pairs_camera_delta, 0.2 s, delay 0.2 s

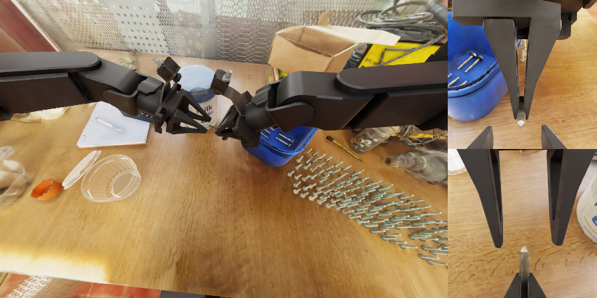R -8 -41 332, -71 21 67, 24 -83 51, 4. L -46 -59 325, 90 37 24, -20 83 -52, 33. Base. Camera 410, 1 -52 -85

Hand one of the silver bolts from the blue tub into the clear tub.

R: position x=+0 y=+1 z=-1 grip=-4 | L: position x=+3 y=+1 z=-1 rotation rx=+0.3 ry=+0.2 rz=+0.5 grip=+1 | base forward=+0 left=+0 turn_left=+0.0
